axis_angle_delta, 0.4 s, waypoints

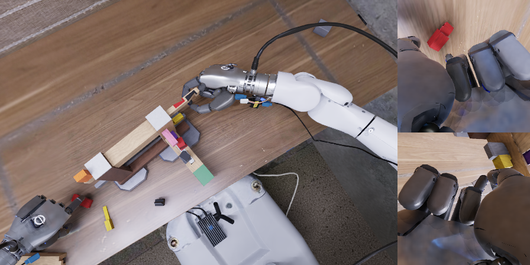R 577 -87 127, -3 87 -49, -100 -2 3, 0, tips -18 -158 227, -13 -161 225, -4 -138 138, 19 -142 130, 32 -145 124. L 511 324 63, 15 9 -99, 64 -77 3, 49, tips -53 139 231, -51 195 231, -18 138 131, 4 142 127, 22 144 123. Camera 386 2 768, 18 -11 -98, -54 -84 0

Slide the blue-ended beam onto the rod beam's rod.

right position: 0.0 0.0 0.0; rotation: -0.48 0.15 -0.86 0.1; gripper: 0.2; thumb: 0.0 -0.1 0.0; index: 0.0 0.0 0.0
left position: 2.1 -1.7 -2.8; rotation: 0.40 -0.47 -0.79 0.7; gripper: 5.1; thumb: 0.0 0.1 0.0; index: 0.0 -0.1 0.0; little: 0.0 0.0 0.0
